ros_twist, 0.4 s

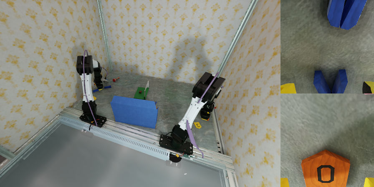R 300 -506 23, -6 -20 -98, 94 -33 1, 66. L 340 489 24, -12 8 -99, -59 -81 1, 56. Camera -395 -209 710, 73 25 -64, 32 -95 0

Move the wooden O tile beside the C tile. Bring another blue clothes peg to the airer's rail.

right_twist: {linear: {x: -0.002, y: 0.001, z: -0.003}, angular: {x: 0.00, y: 0.00, z: 0.00}}
right_gripper: {position: 0.066}
left_twist: {linear: {x: 0.001, y: 0.000, z: -0.002}, angular: {x: 0.00, y: 0.00, z: 0.00}}
left_gripper: {position: 0.057}
